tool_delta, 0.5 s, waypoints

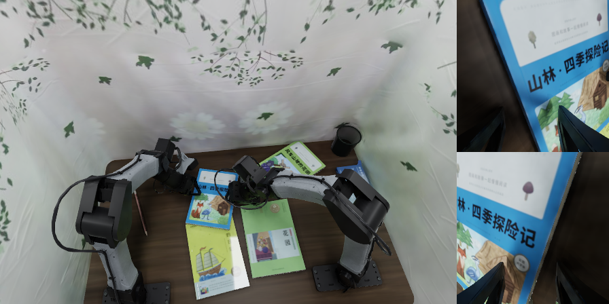R -3 892 369, -49 86 12, 87 48 9, 51. L -150 892 397, 52 85 -4, 78 -50 -37, 53. Camera 919, -2 85 53, 100 2 0

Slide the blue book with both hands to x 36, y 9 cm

R499480509503499498499 L498519518497497500499
